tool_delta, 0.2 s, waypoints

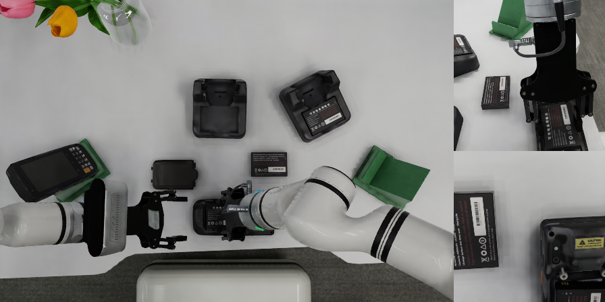R -1 838 -32, -35 93 -9, 1 -9 -100, 46. L -81 789 -35, 71 70 0, 0 0 -100, 60. Camera 878, 0 99 10, 100 0 0

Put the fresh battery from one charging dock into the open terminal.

R503500503508500497454 L500501499501500499501
